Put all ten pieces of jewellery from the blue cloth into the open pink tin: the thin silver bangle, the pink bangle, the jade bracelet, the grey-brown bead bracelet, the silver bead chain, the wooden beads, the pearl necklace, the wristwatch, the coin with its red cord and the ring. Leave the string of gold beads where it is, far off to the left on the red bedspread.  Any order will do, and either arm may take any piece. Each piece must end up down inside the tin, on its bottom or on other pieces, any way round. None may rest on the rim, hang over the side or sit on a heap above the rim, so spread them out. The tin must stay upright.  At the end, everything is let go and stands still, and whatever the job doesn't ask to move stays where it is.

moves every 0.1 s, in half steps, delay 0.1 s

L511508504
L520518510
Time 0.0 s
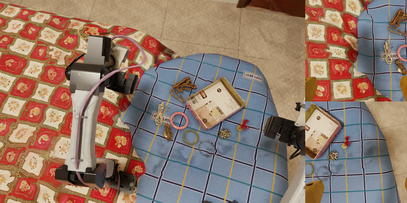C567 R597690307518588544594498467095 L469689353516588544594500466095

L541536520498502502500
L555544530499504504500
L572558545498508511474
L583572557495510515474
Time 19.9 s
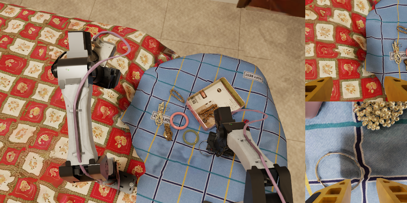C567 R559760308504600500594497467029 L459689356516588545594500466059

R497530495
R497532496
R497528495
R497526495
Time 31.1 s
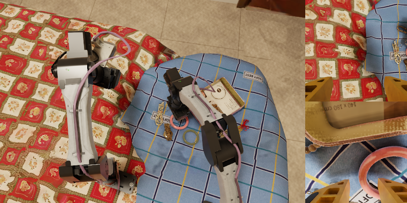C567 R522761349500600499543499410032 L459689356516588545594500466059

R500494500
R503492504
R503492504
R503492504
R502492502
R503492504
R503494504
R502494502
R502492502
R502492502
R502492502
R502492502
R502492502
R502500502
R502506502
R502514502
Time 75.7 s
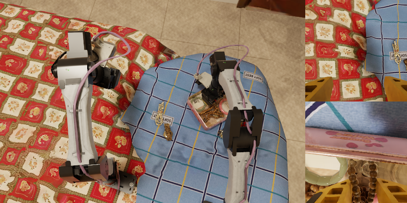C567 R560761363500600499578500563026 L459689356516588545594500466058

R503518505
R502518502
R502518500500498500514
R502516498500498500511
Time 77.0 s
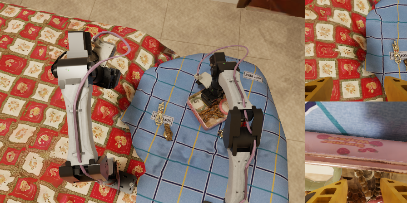C567 R561760362501600499579500562038 L459689356516588545594500466058

R416394435502528502520
R382416410503538504511
R369448396501546504500
R370480394499552504500
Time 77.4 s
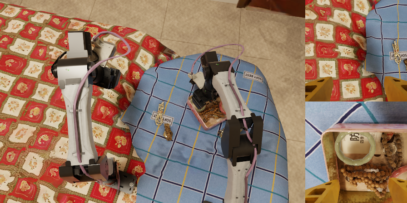C567 R545747350501600500586499552057 L459689356516588545594500466058

R377494406501558504500
R388498421503556505500
R394496430505554505500
R409502441507546505500
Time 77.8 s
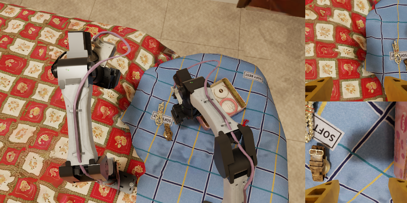C567 R528748336501600497594500535057 L459689356516588545594500466058

R418508449507540505500
R440522463507532505500
R454530475507526505500
R473530489507520505500
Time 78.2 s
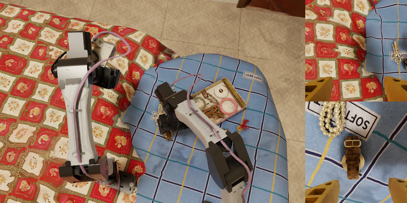C567 R516752326501600497598500520057 L459689356516588545594500466058

R484526499507514505500
R489512506507508505500
R491504506507504503500
R493500504
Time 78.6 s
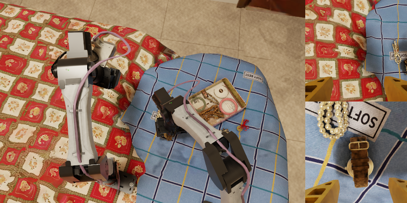C567 R513756326499600499599501514057 L459689356516588545594500466058

R496500499
hold
R497500496
R497500496
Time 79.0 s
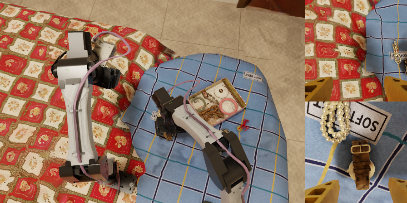C567 R513756326498600500599502514057 L459689356516588545594500466058

R499500496
R499500496
R499500496
R499500496
R499500496
R499500494
R499500494
R499498496
R498496498
R498496498
R498496498
R498496498
R498496498
R498496498
hold
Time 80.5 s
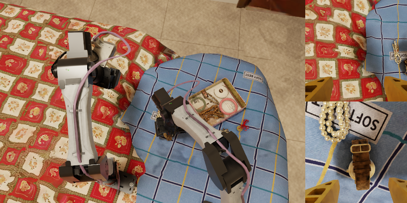C567 R513756326499600499599501514057 L459689356516588545594500466058

hold
hold
R500496502
R500496502
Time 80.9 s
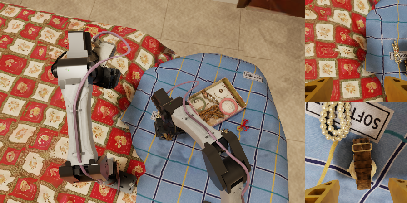C567 R513756325499600500599502513057 L459689356516588545594500466058

hold
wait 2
R500508498
R501516496
R502522498
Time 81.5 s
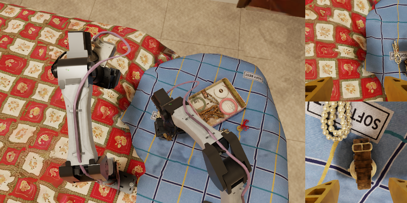C567 R513757325498600500599502513057 L459689356516588545594500466058

R500524500
R497526505
R497532505
R498536502
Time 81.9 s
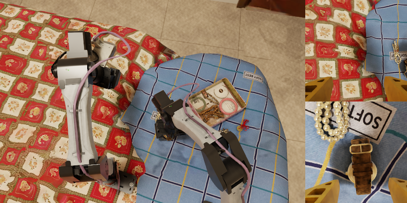C567 R513759325498600501599502513057 L459689356516588545594500466058

R498540500
R500540500
R500542498
R502538498493500497495
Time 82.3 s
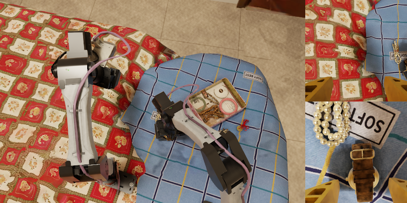C567 R513761326497600503599503513057 L459689356516588545594500466058

R503536495493500495495
R503530495493498495494
R503528495493500497494
R503526495493500497494
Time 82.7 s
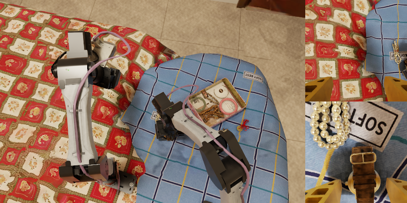C567 R513762326497600503599503513050 L459689356516588545594500466058

R503526495493500497494
R503526495493500495494
R505526495493500495494
R505526495493500495494
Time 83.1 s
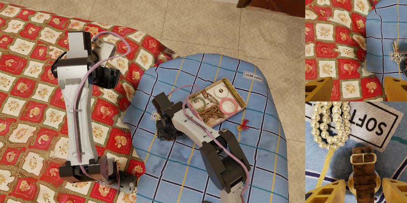C567 R513762326497600503599503513042 L459689356516588545594500466058

R503526495493498495494
R503526495493498495494
R503526495493500495494
R503526495493500495495
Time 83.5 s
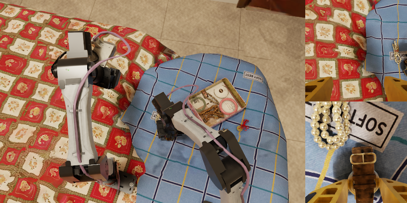C567 R513762326497600503599503513036 L459689356516588545594500466058

R503526495493498495495
R505500495493500495507
R505474495493498495500
R517444505493498495500
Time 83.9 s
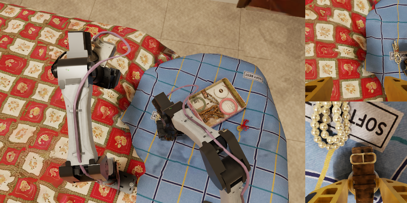C567 R513762325497600502599503513036 L459689356516588545594500466058

R526420519
R561414549502494498500
R595420568502492498500
R627448585501490496500
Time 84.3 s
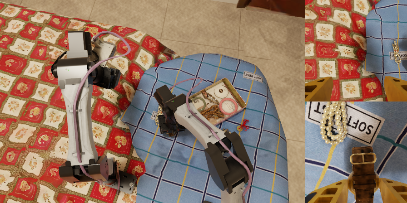C567 R518751331497600502599502513036 L459689356516588545594500466058

R636472589501486494500
R634494587498480492500
R630512588496476491500
R621522582494476491500
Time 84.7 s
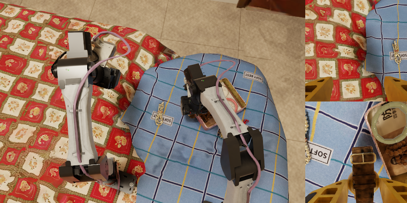C567 R538744345498600506599502513036 L459689356516588545594500466058

R613522575494478491500
R599518564494480493500
R587518558494482493500
R575522546493484495500
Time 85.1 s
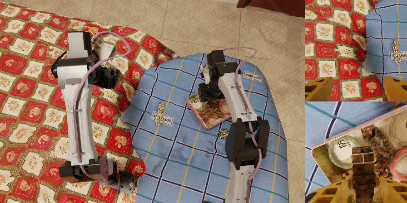C567 R555745359500600508598499518036 L459689356516588545594500466058

R567526538491486496500
R551532522489488498500
R540534514489492498500
R525532503489492498500
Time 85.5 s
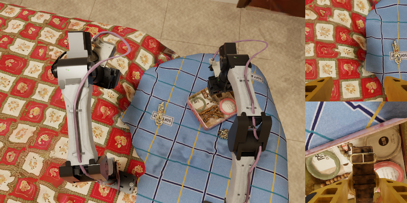C567 R565746366501600508597497522036 L459689356516588545594500466058

R515528501491494498500
R510524500494494499500
R510522500494496499500
R511522502496496499500
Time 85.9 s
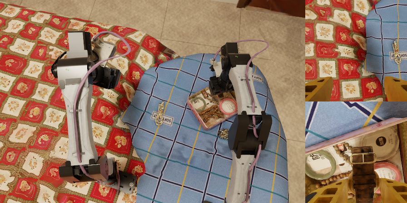C567 R565747366501600507597498524036 L459689356516588545594500466058

R511522502496498499500
R511522502
R511522502
R511522502
R511522502494498499500
R511522502
R508518500
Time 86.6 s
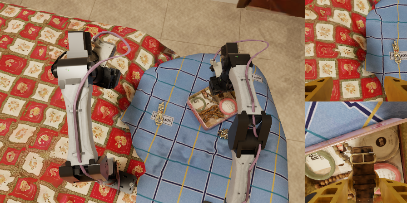C567 R566748366501600506597498524036 L459689356516588545594500466058

R506508499
R504504499
R504504501
R504504501
R504504501
R504504501
R504504501
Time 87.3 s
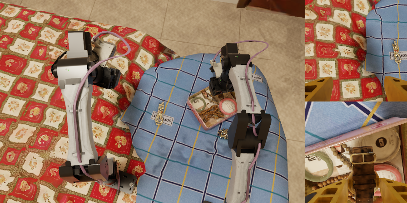C567 R566749366501600505597498525036 L459689356516588545594500466058

R504504499
R504504497
R504504497
R502504498
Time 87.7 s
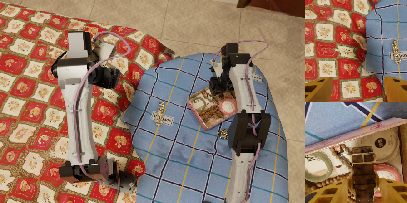C567 R566749366501600505597498525036 L459689356516588545594500466058

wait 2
R502516498
R502528498
R502548498
R501558496
R500554500
